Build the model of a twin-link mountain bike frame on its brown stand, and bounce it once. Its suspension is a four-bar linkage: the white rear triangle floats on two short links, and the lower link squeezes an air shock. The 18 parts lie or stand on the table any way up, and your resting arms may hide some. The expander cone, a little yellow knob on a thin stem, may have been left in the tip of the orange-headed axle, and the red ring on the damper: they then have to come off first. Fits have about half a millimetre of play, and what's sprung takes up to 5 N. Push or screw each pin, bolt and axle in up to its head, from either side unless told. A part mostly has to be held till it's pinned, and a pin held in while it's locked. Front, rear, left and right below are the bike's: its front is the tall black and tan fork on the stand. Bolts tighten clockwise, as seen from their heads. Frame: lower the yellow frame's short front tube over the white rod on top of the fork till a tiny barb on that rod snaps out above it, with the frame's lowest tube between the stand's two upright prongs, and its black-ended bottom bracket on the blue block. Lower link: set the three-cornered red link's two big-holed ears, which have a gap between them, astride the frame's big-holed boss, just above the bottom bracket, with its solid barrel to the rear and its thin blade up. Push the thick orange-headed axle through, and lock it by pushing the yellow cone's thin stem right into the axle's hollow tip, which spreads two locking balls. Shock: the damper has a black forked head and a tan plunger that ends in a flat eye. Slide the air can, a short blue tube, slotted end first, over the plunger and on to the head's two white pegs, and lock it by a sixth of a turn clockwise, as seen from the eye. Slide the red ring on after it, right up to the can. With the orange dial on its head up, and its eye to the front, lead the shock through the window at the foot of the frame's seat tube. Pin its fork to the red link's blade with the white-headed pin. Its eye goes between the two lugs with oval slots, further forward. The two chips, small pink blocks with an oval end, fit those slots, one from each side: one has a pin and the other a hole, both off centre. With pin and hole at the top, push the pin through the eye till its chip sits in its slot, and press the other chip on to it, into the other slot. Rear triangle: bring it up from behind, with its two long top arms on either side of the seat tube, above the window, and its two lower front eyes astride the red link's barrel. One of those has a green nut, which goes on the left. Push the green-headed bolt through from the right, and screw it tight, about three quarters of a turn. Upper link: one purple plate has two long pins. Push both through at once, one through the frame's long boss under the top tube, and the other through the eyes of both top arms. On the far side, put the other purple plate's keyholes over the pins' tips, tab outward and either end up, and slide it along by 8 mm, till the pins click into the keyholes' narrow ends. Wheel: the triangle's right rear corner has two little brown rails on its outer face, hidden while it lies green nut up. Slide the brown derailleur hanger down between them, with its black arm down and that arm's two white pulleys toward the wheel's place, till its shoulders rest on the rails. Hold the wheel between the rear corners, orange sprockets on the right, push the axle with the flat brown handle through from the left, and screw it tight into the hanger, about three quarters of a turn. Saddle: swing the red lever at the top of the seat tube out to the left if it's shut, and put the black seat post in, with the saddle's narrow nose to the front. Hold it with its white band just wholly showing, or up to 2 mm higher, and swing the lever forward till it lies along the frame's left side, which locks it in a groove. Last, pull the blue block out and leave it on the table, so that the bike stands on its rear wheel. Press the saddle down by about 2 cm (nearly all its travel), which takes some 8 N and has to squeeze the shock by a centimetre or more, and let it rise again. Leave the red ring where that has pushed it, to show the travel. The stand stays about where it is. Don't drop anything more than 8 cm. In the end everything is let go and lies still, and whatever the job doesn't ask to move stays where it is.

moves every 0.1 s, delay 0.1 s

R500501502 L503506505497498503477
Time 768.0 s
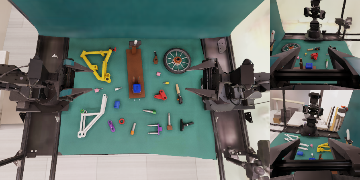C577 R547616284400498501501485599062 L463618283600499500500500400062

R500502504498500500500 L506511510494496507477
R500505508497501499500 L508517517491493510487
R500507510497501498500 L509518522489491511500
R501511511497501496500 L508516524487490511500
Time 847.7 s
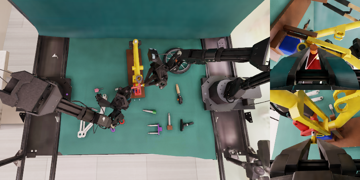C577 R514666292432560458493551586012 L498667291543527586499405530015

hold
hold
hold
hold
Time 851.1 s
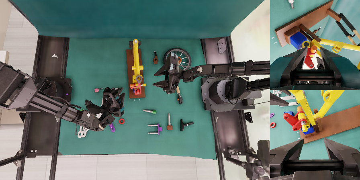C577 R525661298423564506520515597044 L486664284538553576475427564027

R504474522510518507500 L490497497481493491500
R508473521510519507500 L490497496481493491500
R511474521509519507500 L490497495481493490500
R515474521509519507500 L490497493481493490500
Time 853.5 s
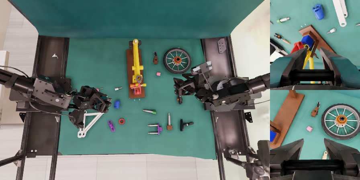C577 R555660297465572560591510540044 L470659273550586515423535554027

R506525472490507496500 L498499493486492496500
R506523474490507496500 L498499493487492496500
R508523473491508495500 L498498493486492496500
R510524473491509495500 L499497492486492496500
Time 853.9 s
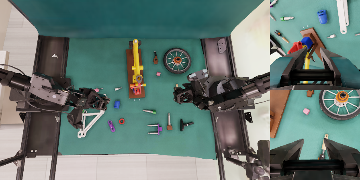C577 R558668289474580553594509532044 L469658272552585509421544543027

R510522473492508495500 L499497493486491496500
R512521473492509494500 L499496493485491495500
R514521472492510494500 L499496493484490495500
R511517478494508495500 L500496494487492496500
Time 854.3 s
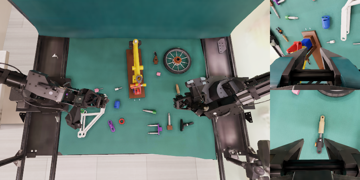C577 R564677278487588545598504520044 L468657270556583500420554526027

R510514481496507496500 L500495494486491496500
R510513483496507496500 L500494494484489495500
R506508489498505498500 L500492495481487494500
R501503495 L501491495481487494500
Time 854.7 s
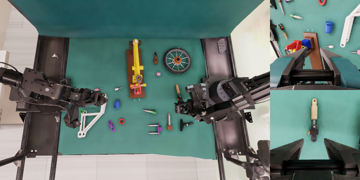C577 R568682272494591540599500514044 L467655269560580495421560510027

R498500499 L501491496481488494500
R498500500 L501491496480488494500
R498499500 L502490497480487493500
R498499501 L502489498481487493500
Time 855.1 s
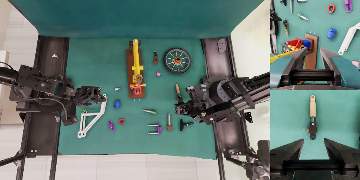C577 R568682271495592540599500512044 L467652268566574488425565486027

L502489499481487494500
L502488500481487494500
L502488502481486494500
L502488502481486493500
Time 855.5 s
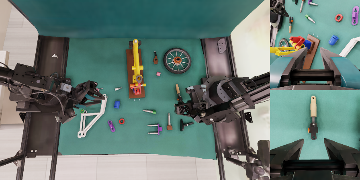C577 R568682272495591541599500512044 L466647269575565484435565460027

L502488503481487493500
L502488505481487493500
L502488507481487494500
L502487507481487493500
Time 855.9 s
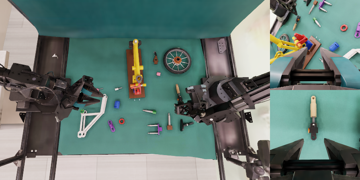C577 R568682272495591541599500512044 L466644270581556483446560441027

L502487508481486493500
L501489509481486493500
L501489510481487493500
L501489512481487493500
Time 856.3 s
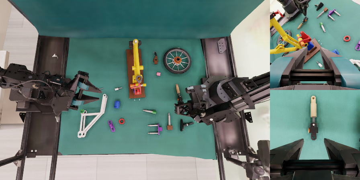C577 R568682272495591541599500512044 L465639273588546485461549422027

L500489513481487494500
L499489514482487493500
L499491515482487493500
L499491516482486493500
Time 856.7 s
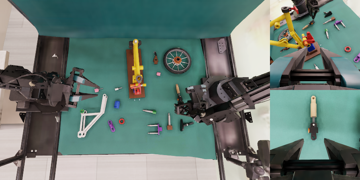C577 R568682272495591541599500512044 L464635277593535490477535409027

L498492517482486493500
L498494517483488494500
L499495513488491496500
L499497511490492497500
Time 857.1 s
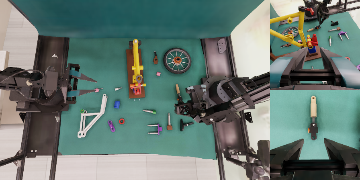C577 R568682272495591541599500512044 L463632281596526497492518402027

L499498510491493497500
L500498511491493497500
L500499510492494498500
L500500510492494498500
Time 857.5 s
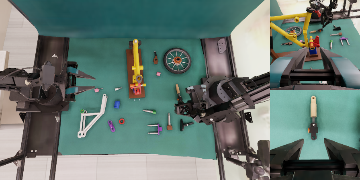C577 R568682272495591541599500512044 L462631284598522501499509400027

L500500510492494497500
L501500508494495498500
L501501505497497499500
L502502503
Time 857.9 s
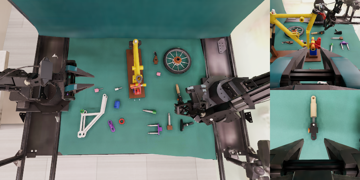C577 R568682272495591541599500512044 L461630286598519505505502400027

L503502503
L503502503
L503502502
L502502502
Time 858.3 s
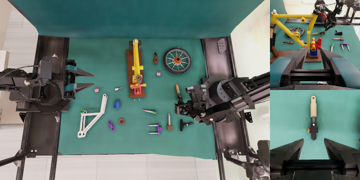C577 R568682272495591541599500512044 L461630287598519506506501400027

L502502501
hold
hold
hold
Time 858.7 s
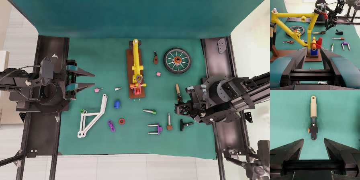C577 R568682272495591541599500512044 L461630287598519506506501400027

hold
hold
R499504502
R499510505499500499500
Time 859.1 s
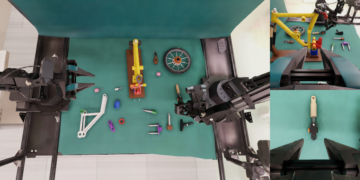C577 R567682272495591541599500512044 L461631287598520506506501400027

R499514508
R500516510
R501515510
R502514509
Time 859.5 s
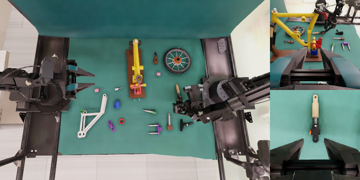C577 R566687273494592539599501513044 L461631287598520506506501400027

R503511508
R503510508
R503509508
R503509507
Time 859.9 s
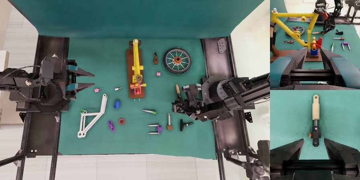C577 R566690274494592540599501513044 L461631287598520506506501400027

R503508506
R503508506
R503506506
R503504506
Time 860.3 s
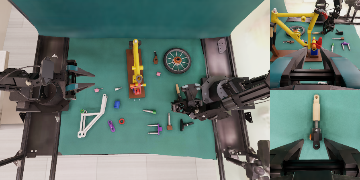C577 R566692275494592539599501513044 L461631287598520506506501400027

R504503505
R504502505
R504502504
R503502504
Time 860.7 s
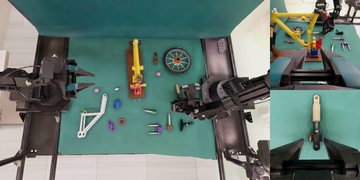C577 R566692275494592540599501513044 L461631287598520506506501400027

R503501503
R501501502
hold
hold
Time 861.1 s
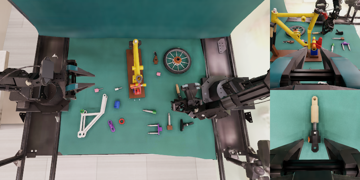C577 R566692276495592540599500512044 L461631287598520506506501400027

hold
hold
hold
R500500500499500499460
R500500499499500500460
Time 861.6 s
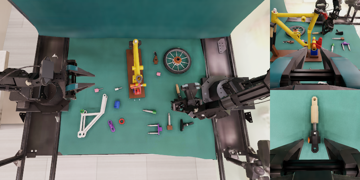C577 R566692276495592540599500512038 L461630287598519506506501400027

R500500499500499500470
R500500499500499500476
R501500499500500500476
R501500499500500500476
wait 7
L503504498502502504519
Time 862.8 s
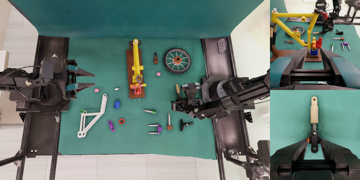C577 R566693276495592540599500512026 L461630287598519506506501400027

L507509495503505508519
L512515493506508512511
L514518493508509514500
L515521492507511515500
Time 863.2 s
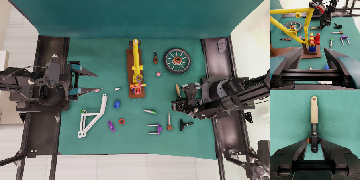C577 R566693276495592540599500512026 L464634285595530501499506400046

L514521492505512515500
L513522492503512515500
L513521491502512515500
L511521491503513515500
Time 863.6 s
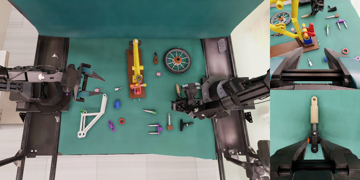C577 R566693276495592540599500512026 L469642282587548491483512402046

L510522492503514514500
L509522493503515514500
L508521493501516513500
L507521494499517513500
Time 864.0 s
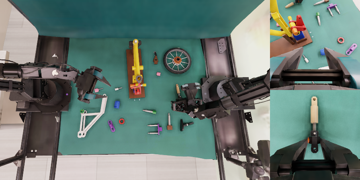C577 R566693276495592540599500512026 L473652279572565476461510409046

L506520494498516512500
L504519495496516511500
L503518495496517510500
L502517495494518509500
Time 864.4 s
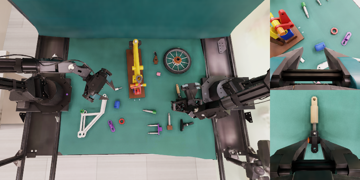C577 R566693276495592540599500512026 L475659277557573463444502417046

L502516496493517509500
L501514497491517508500
L499513498490517507500
L498512499488517506500
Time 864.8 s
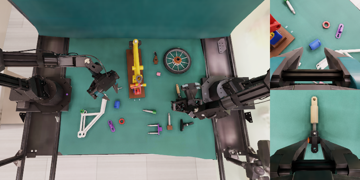C577 R566693276495592540599500512026 L475667276536575444427486433046

L497510500487516505500
L497507501486516503500
L496506502485515502500
L496505503484514501500
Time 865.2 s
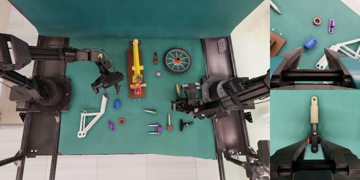C577 R566693276495592540599500512026 L475671276521568430418474450046

L495503504483513500500
L497503504484513497500
L499503504485513494500
L502504502489512490500
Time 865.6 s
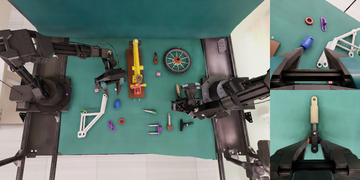C577 R566693276495592540599500512026 L474676279507553415410467472046

L504504501492512487500
L505504499495511486500
L505503499495510486500
L504502498496508487500
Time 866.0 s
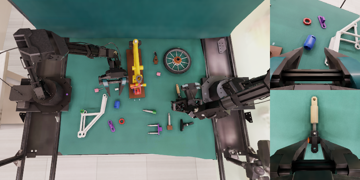C577 R566693276495592540599500512026 L475680279502547412404478485046

L504501497496507489500
L502498497497505492500
L502497497497505492500
L502497496497505492500
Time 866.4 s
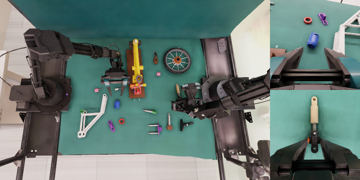C577 R566693276495592540599500512026 L477683280501545411401488493046

L502497496497505492500
L501497495496505492500
L501497495496506492500
L501495495497504494500
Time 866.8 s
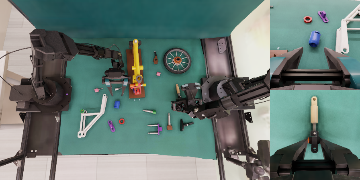C577 R566693276495592540599500512026 L478685280500543410400496498046

L500492495498502496500
L499491495498501498500
L499491495
L499491495
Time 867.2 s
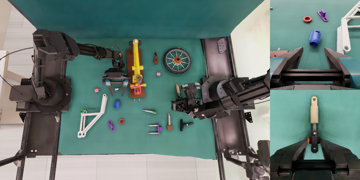C577 R566693276495592540599500512026 L478686280499542409400498500046

L499490495
L499492496
L499493497
L500494499
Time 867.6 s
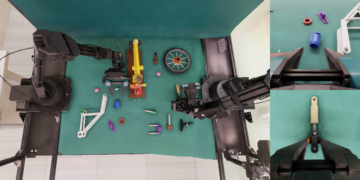C577 R566693276495592540599500512026 L478685279499541409400499501046

L499496499
L499498500
hold
hold
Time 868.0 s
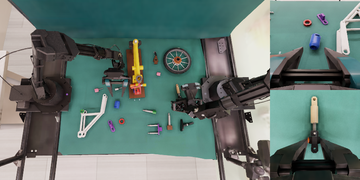C577 R566693276495592540599500512026 L478684279499541409400500501046

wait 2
L497496508504501501500
L494492515507503502500
L491489523511504503500
L491487530513504503500
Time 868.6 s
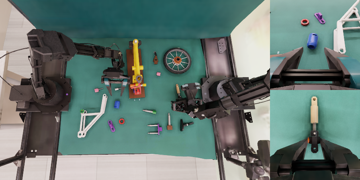C577 R566693276495592540599500512026 L476682281495545411400498504046

L491485535515502503500
L490485538516501504500
L489484539518501504500
L488483540518501504500
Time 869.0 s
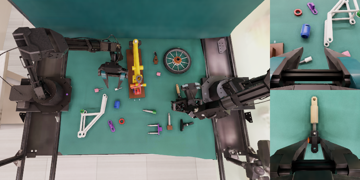C577 R566693276495592540599500512026 L472678290489559420401492508046

L488482541519499504500
L488481542519498505500
L491485534515498503500
L491484534515498503500
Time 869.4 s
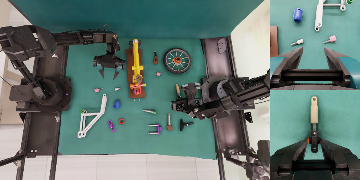C577 R566693276495592540599500512026 L466671303484575435401484506046

L489483536517496504500
L491485531514496503500
L489482534516495503500
L487479539518495504500
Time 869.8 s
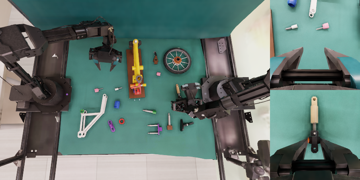C577 R566693276495592540599500512026 L463666311482583447402479501046

L484474543521493504500
L482473544521492504500
L481470543521491504500
L480470542521490504500
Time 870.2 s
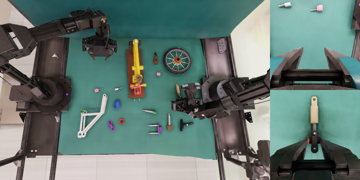C577 R566693276495592540599500512026 L456657325480592467404474487046

L479468540521490503500
L478468539521489503500
L477467537521489503500
L476466536521488503500
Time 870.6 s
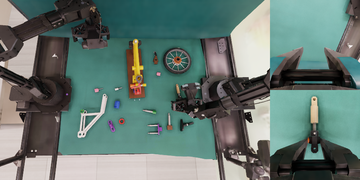C577 R566693276495592540599500512026 L449648335478596485407475473046

L476465534521488503500
L475465533520487503500
L483469522516488500500
L492472511512488497500
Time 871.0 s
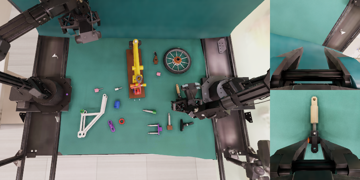C577 R566693276495592540599500512026 L441637343475597504413479456046

L508487495503494495500
L521500484496499493500
L529508476492502493500
L521507484494501495500
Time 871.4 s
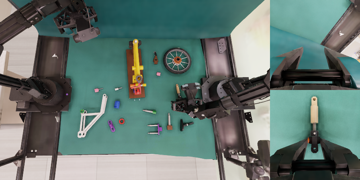C577 R566693276495592540599500512026 L442633340481598504415485450046

L521508482493501496500
L523511478491501496500
L527513471489502495500
L520512481492501497500
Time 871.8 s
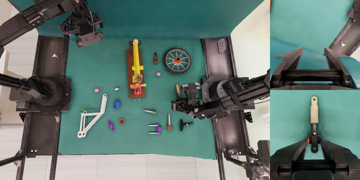C577 R566693276495592540599500512026 L449634331488599495412487454046

L519512480491501498500
L521512475489501497500
L524513468487502497500
L518510479491501498500
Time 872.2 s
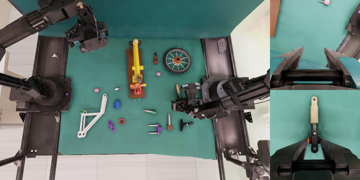C577 R566693276495592540599500512026 L457636320494598481410487458046

L517509478491500499500
L519509473489500499500
L522509465487501498500
L516508476490501499500
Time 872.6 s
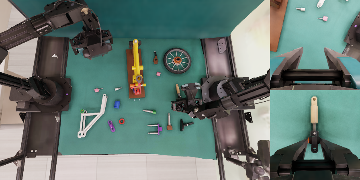C577 R566693276495592540599500512026 L461636312497596472409486461046

L516507476490501499500
L517507472488500499500
L519506464486501499500
L519504461485501499500
